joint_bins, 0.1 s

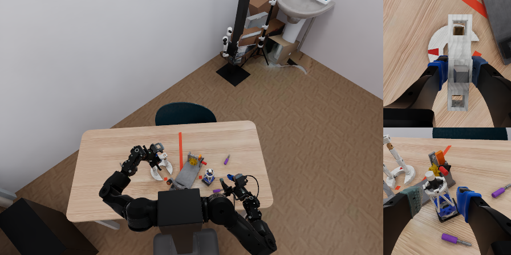R joints -58 44 28 107 46 33 19, 186 -224 206, 81 48 -34, 42 -88 -24, 41. L joints -50 -43 53 85 -60 -27 63, 332 117 174, 22 -34 -91, -85 -53 0, 24. Camera -162 -38 1334, 50 -3 -86, -8 -100 -1

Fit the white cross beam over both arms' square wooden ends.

128 128 128 128 128 128 128 110 128 127 128 128 128 127 127 0
